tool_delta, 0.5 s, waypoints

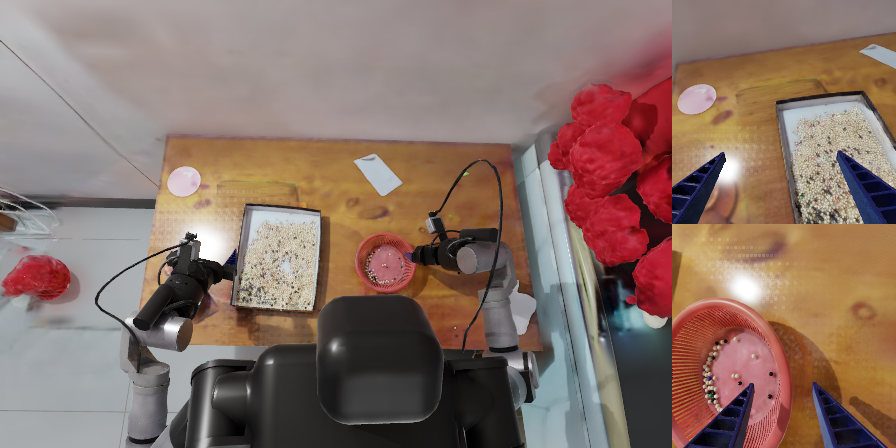R 247 1175 289, -44 84 31, 89 37 27, 53. L -300 1003 259, 19 57 80, 97 -1 -22, 103. Camera 1231, 1 95 31, 100 -1 0

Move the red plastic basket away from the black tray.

R492499513501499500447
